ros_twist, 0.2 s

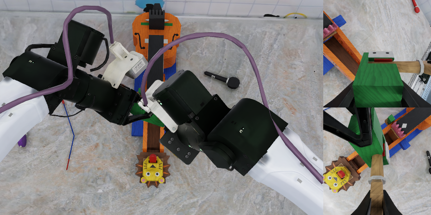R 279 -34 237, 46 23 -86, 75 -62 24, 11. L 321 39 223, 9 -70 -71, -63 -59 50, 42. Camera 1 8 841, 47 -2 -88, 1 -100 2

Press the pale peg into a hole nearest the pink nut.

right_twist: {linear: {x: 0.006, y: 0.002, z: 0.013}, angular: {x: 0.68, y: 0.64, z: -0.49}}
right_gripper: {position: 0.000}
left_twist: {linear: {x: -0.015, y: 0.002, z: 0.004}, angular: {x: -0.32, y: -0.28, z: 0.22}}
left_gripper: {position: 0.000}
